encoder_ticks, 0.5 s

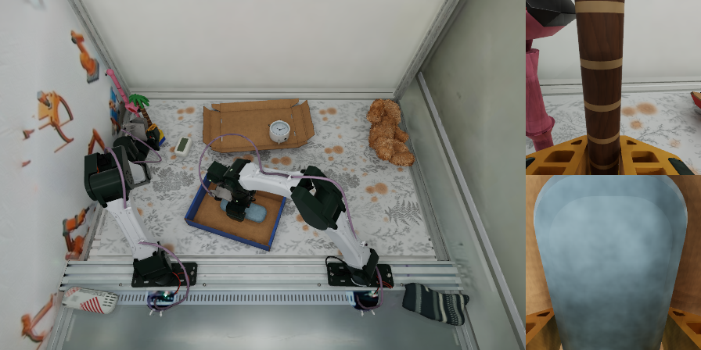R joints 61 130 102 -62 1 -11, 222 69 22, 2 1 -100, 94 -34 1, 60. L joints 18 123 53 66 27 2, 518 417 102, 99 -12 -6, -12 -99 3, 17. Camera -179 -1 946, 50 0 -87, 0 -100 0
2745,3523,3211,1347,2055,1928,60,2251,3450,2650,2797,2354,2067,17

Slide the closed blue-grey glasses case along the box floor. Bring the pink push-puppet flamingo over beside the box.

2725,3449,3100,1376,2055,1888,40,2243,3361,2583,2811,2346,2069,0
